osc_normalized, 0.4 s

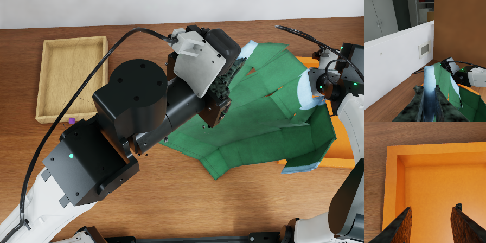R 422 -352 165, 62 -8 -78, -14 -99 -1, 34. L 258 -68 522, 62 -78 -12, -78 -62 0, 11. Camera 15 10 903, 37 1 -93, -3 -100 -2

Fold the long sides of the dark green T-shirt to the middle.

[0.000, 0.000, 0.000, 0.000, 0.000, 0.000, 0.31, 0.150, 0.128, -0.212, -0.011, -0.016, 0.181, 1.00]
